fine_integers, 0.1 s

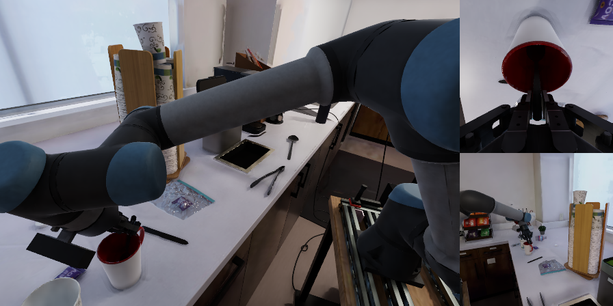R 634 266 134, 3 -52 -85, 100 4 2, 12. Camera 339 538 536, 23 -84 -48, -95 -30 8
63360,26584,13401,18679,19332,-5096,1191

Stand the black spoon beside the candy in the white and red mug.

63436,26605,13580,18682,19321,-5053,260
